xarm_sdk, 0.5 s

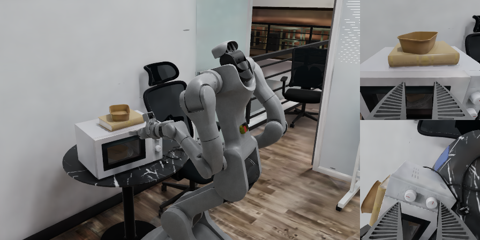R 283 -257 159, 99 -7 -11, -13 -36 -92, 79. L 402 -68 268, 88 -33 -34, -36 -93 0, 59. Base. Camera -711 1260 963, 50 -80 -34, -85 -53 0
right.set_servo_cartesian([283.3, -256.7, 159.5, -97.0, -21.7, -91.5])
right.set_gripper_position(559)
left.set_servo_cartesian([401.9, -68.3, 267.9, -179.6, -70.0, -21.3])
left.set_gripper_position(419)
base.move(0.0, 0.0, 0.0)

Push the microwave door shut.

finish()
